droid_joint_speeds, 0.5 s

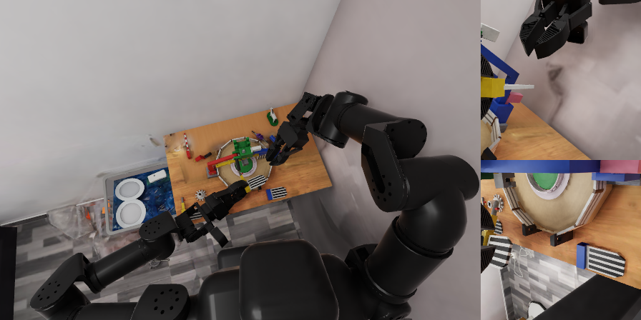R joints 28 -177 -1 -103 68 29 -70, 381 -80 186, -38 53 -76, -92 -29 26, 14. L joints -46 81 -81 -144 -8 1 12, 320 22 133, 47 -88 -9, -45 -15 -88, 16. Camera 163 52 908, 31 -4 -95, -15 -99 -1

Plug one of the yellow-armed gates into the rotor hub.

[0.00, 0.00, 0.00, 0.00, 0.00, 0.00, 0.00, 0.84, 0.03, -0.11, -0.06, 0.08, -0.47, 0.05, 0.07, 1.00]
